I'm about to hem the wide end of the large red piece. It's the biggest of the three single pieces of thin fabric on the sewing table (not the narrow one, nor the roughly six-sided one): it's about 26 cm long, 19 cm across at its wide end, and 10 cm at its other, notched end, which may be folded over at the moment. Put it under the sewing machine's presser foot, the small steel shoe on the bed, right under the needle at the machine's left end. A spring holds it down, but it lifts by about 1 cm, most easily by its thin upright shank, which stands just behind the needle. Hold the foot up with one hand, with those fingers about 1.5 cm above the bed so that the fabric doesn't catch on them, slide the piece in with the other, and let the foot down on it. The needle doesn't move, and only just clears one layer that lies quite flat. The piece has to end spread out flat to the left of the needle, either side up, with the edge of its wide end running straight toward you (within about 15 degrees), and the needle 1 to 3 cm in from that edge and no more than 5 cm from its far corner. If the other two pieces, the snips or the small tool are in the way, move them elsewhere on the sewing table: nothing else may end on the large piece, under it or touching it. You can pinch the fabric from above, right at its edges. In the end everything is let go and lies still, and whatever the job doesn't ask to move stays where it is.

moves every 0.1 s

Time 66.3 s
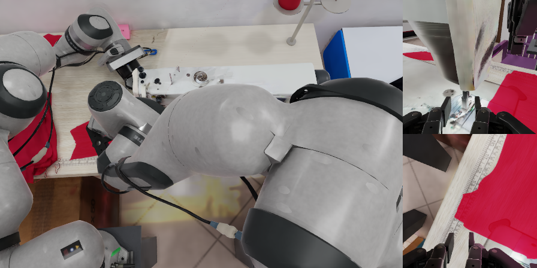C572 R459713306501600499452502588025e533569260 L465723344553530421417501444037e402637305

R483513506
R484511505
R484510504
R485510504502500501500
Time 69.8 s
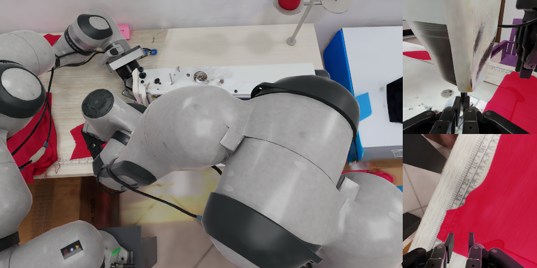C572 R451724308501600500451500587025e524577265 L464723344553531421417499444009e402635305

R499509497 L501498500501500499490
R498507498 L501496500500500499490
R498507498 L501495500
R498506498 L501493500
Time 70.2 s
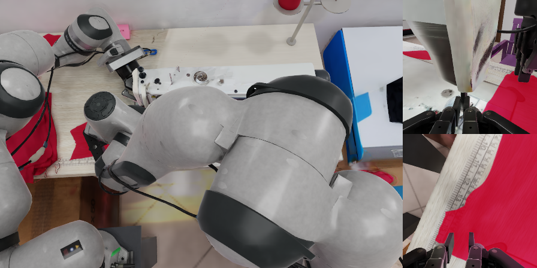C572 R452726308501600500451500587025e523578265 L464723344553531421417499444009e401635305

R498507498 L501492500
R498507498 L501490500
R497506498 L501491500
R498505498 L501491500
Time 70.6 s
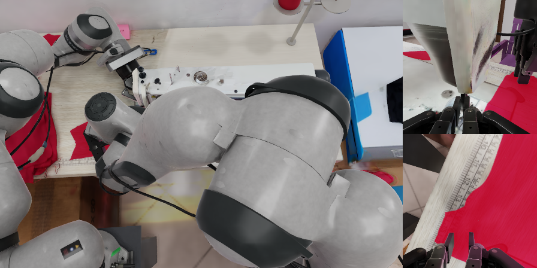C572 R452727308500600500451500587025e522578265 L464722344553531421417499444009e401634304

R498505498 L501492500
R498505498 L501492500
R498505498 L501493500
R498505498 L501493500
R498505498 L501493500
R498505498 L501494500
